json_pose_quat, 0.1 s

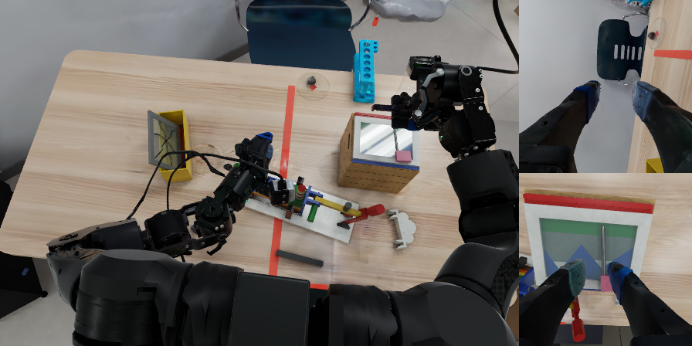R 407 -216 207, 20 4 -98, 6 -100 -3, 19. L 330 50 218, 91 -36 -20, -23 -6 -97, 29. Camera -6 22 863, 38 5 -92, 13 -99 0
{"right": {"position": [0.407, -0.216, 0.207], "rotation": [0.016, -0.994, -0.030, -0.104], "gripper": 0.019}, "left": {"position": [0.330, 0.050, 0.218], "rotation": [0.318, -0.479, 0.607, -0.549], "gripper": 0.029}}

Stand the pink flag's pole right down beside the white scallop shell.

{"right": {"position": [0.407, -0.220, 0.206], "rotation": [0.005, -0.994, -0.031, -0.105], "gripper": 0.020}, "left": {"position": [0.335, 0.032, 0.219], "rotation": [0.364, -0.417, 0.624, -0.551], "gripper": 0.028}}
